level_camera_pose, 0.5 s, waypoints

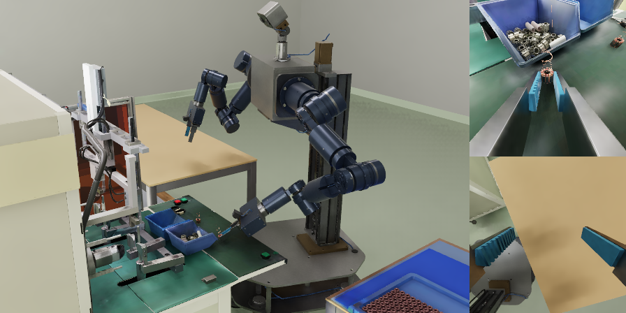R -220 797 2460, -29 95 -9, -25 2 97, 92. L -38 895 1655, -80 59 -3, -2 1 100, 17. Base. Camera 917, 0 34 94, 100 0 0
R445699865471595491475502597092 L491724664420559497498501600017 B500500500

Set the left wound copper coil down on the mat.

L491724664420559498497501600029
